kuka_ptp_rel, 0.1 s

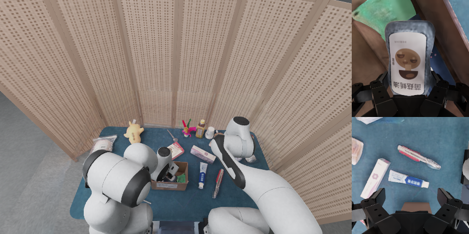R joints 0 -40 -1 -153 -1 112 45, 329 -259 314, -2 0 -100, -100 2 2, 85. L joints 12 0 -39 -165 -1 165 51, 311 86 65, 0 -1 -100, -84 55 0, 65. Camera -97 47 1138, 67 -2 -75, 0 -100 3

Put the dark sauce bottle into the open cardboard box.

L: PTP_REL {A1 -0.01, A2 0.14, A3 0.00, A4 0.22, A5 0.08, A6 -0.30, A7 -0.09}
L: GRIP(24.8)
